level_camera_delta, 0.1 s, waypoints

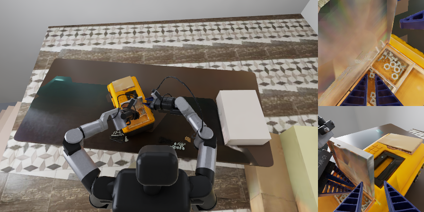R -109 1105 692, -89 30 34, 39 11 91, 37. L -176 1175 647, 26 74 61, 89 5 -45, 14. Camera 1390, -1 86 51, 100 1 0

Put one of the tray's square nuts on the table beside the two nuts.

R492503503500500500499 L500504500500500500499
